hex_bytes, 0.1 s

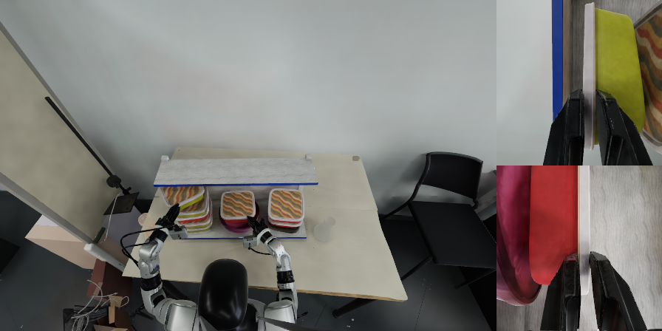R -10 869 449, -62 8 78, 0 -99 10, 9. L -277 724 424, 33 0 94, 0 100 0, 9. Camera 1016, -1 76 65, 100 1 0

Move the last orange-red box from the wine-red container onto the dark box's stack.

80A8D07F17C57F87C4FFF800800800800800800FFF
